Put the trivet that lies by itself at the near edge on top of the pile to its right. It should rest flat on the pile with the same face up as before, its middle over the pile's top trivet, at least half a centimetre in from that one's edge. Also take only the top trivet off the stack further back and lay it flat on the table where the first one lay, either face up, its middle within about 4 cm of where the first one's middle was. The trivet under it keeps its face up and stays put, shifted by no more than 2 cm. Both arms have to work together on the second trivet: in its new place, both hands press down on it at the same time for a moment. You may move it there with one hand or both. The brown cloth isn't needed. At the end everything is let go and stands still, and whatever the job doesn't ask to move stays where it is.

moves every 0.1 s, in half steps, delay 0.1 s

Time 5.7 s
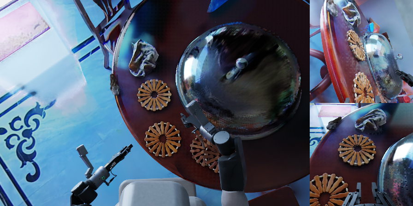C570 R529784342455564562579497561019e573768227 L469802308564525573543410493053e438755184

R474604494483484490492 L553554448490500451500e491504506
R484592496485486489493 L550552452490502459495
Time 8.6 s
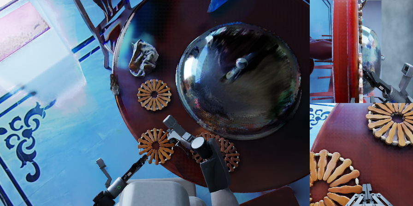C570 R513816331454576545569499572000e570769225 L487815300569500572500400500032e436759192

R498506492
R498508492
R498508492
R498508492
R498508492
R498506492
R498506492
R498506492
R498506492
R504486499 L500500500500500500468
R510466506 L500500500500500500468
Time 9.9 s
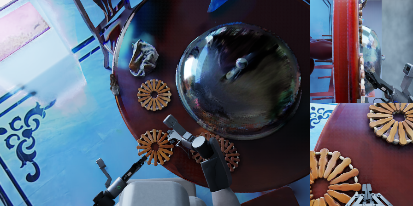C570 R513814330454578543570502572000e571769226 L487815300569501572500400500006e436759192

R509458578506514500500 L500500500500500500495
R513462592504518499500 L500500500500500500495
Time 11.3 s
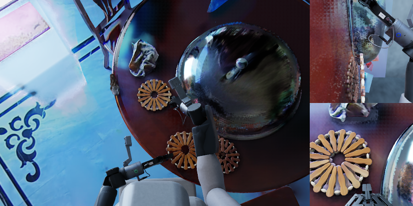C570 R519809371469577556588501547000e554767256 L520802299594511533511401502006e435765205

R509492510 L591486508499532504495
R504490509 L591486508499532504495e508516599
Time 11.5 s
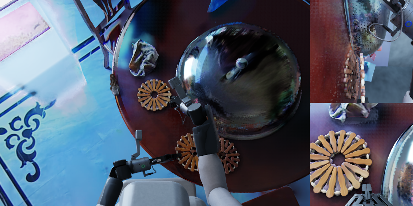C570 R519809371470577556588501547000e556766256 L529802299597514521514401501006e438768213

R504490507 L592494506499534504495e507510610
R502490508 L589502502502536508495
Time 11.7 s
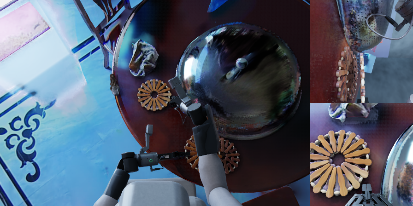C570 R520809371470577556588501547000e556766256 L538801300598516510516401501006e440769223

R502490508 L579506503500530506495
R502490508e516498506 L571504503499526504495
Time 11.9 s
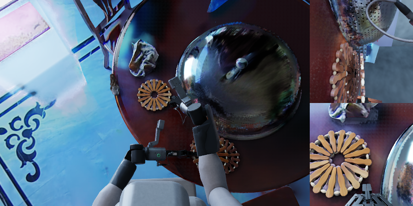C570 R520809371470577556588501547000e556766256 L547802299598519498519402499006e442770233

R502490508e518498506 L550510502499518502495e504486580
R508490508 L533506502500512500495e490486566
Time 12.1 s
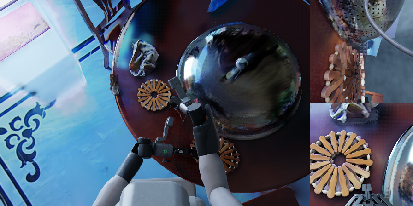C570 R519809371469577556588501547000e557766257 L553803299597520490520402498006e445769241

R504490507 L510514498501508504495
R504490507 L504502501
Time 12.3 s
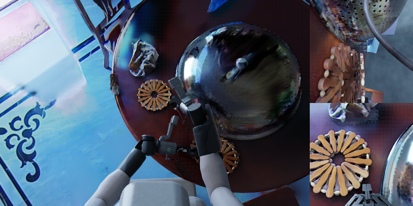C570 R519809371470577556588501547000e558766257 L556804299597521486521402497006e445768247

R502490508
R502490508 L502496500
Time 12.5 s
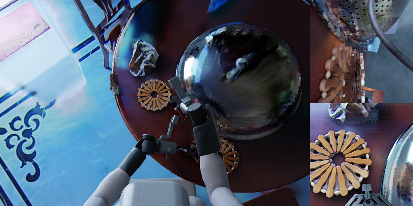C570 R520809371470577556588501547000e558766257 L556805300597521486521402497006e445767248

R502490508 L502496500
R502490508 L502496500
R502490508 L502496500
R502490508 L502496500
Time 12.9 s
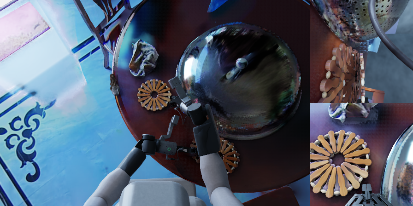C570 R520809372470577556588501547000e558766257 L556805300597521486521402497006e445767248

R503494503 L502496500
R502496501 L502496500
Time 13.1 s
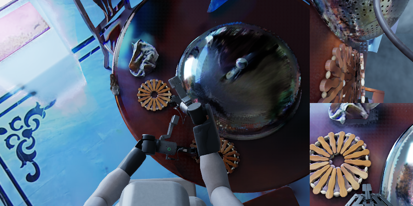C570 R520808372470577557588500547000e558766257 L556805300597521486521402497006e445767248

hold
hold
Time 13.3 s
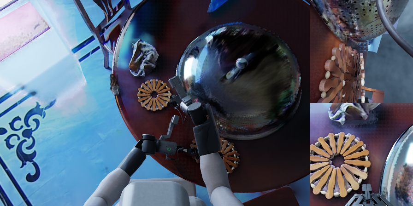C570 R520808372470577557588500547000e558766257 L556805300597521486521402497006e445767248

hold
L502498500500500502514
L502498500501500504509
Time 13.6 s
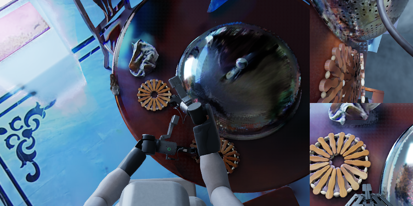C570 R520808372470576557588500547000e558766257 L556805300597522485521402497007e445767248

L502502500503500514514
L500508500504500524507e489498505
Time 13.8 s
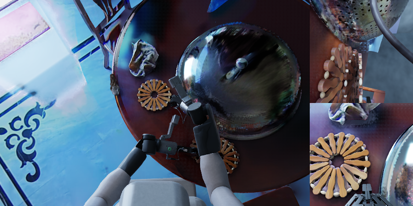C570 R520808372470576557588500547000e558766257 L556805300596525485525403496016e445768248

L500504500505498528505e490498509
L494514500507502537500
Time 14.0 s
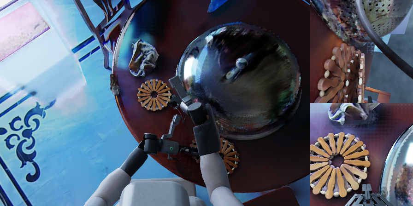C570 R520808372470576557588500547000e558766257 L556806300593534486533406496021e445768248

L492506500507500535500
L492498502506500533500e504496516
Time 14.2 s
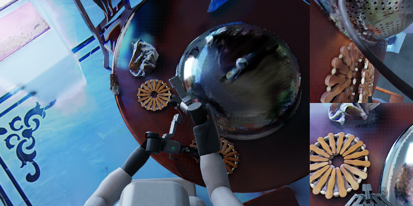C570 R520808372470576557588500547000e558766257 L555808300587548487547412493022e445767248

L483500504505500530500e484492527
L471502507506502525500
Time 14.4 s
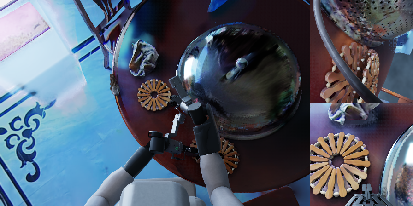C570 R520808372470576557588500547000e558766257 L554808299581557488557418493022e446767249

L457498509504500517500
L449494509503500512500e450490521
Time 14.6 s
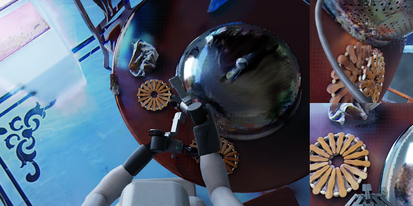C570 R520808372470576557588500547000e558766257 L550808300576564488563423491022e444766251

L441476513503500512500e439484528
L436462514505500513500
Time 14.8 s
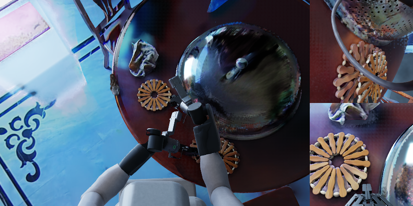C570 R520808372470576557588500547000e558766257 L545806300574566488566425491022e439765253

L466470511505500505500
L485492508
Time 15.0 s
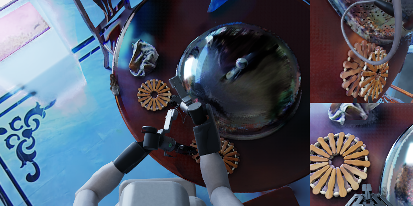C570 R520808372470576557588500547000e558766257 L540802301572569489568428490022e435764255

L496502501
L497502503
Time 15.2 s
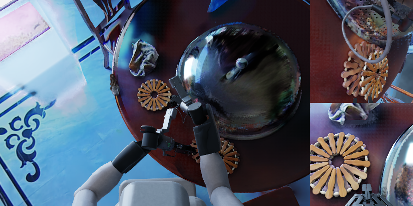C570 R520808372470576557588500547000e558766257 L539802302571569489568428489022e435764255

L497502503
L497502503
L496502501
L496502501
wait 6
L476494510505498505500
L451488519511496510500
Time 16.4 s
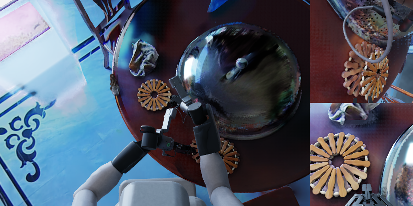C570 R520808372470576557588500547000e558766257 L538801302571570490569428489022e434764255

L421482538518496514500
L401478556523496517500e428470516
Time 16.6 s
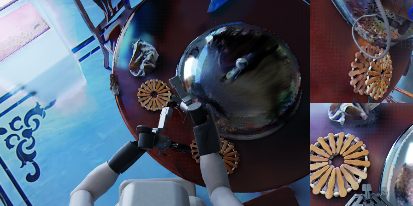C570 R520808372470576557588500547000e558766257 L532800305568573494572432487022e430763255

L395480576526494520494e426462525
L399484583528494520494
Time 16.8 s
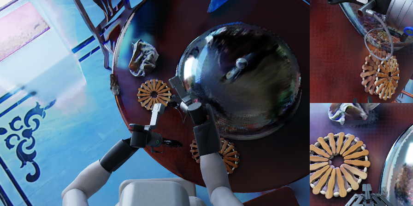C570 R520808372470576557588500547000e558766257 L522798311563578502577438483021e423760256

L407488587528494520493
Re516498504 L412492592526494520500
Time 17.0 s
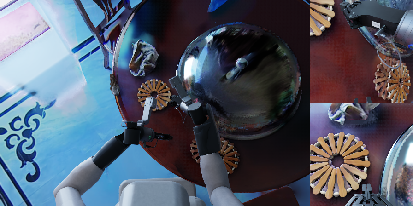C570 R520808372470576557588500547000e559766257 L511797320557582511582446479016e418757258

R500500502500510500500e498500499 L420496599525494518495e468466529
R503500503501518498500 L421500602525494518500e470464530
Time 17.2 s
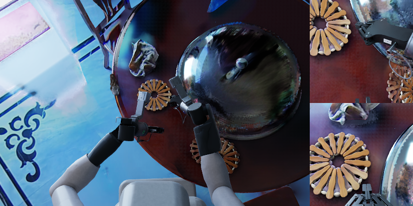C570 R520808372471577557589500545000e559766257 L503797329551584520586454476013e414754260

R491502498500530502500 L421506604524494521500
R493506498499540502500 L429510604524494521500
